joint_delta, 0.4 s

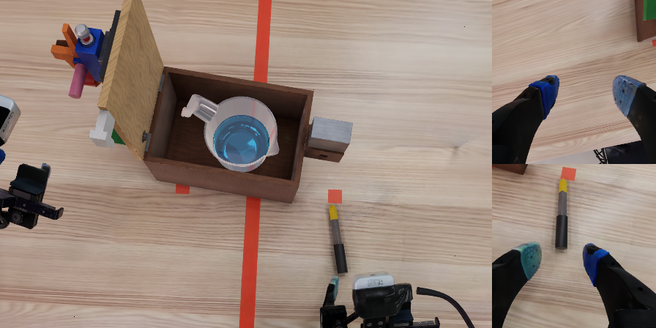R joints -38 19 -18 97 12 -13 -5, 173 -133 49, 74 11 -67, 15 -99 1, 37. L joints 11 -51 -8 111 -50 -4 67, 270 260 181, 48 -10 -87, -27 -96 -4, 48. Camera 128 1 819, 24 1 -97, 6 -100 0

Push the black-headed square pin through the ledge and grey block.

R492502498481499506523501 L500500500500500500500501
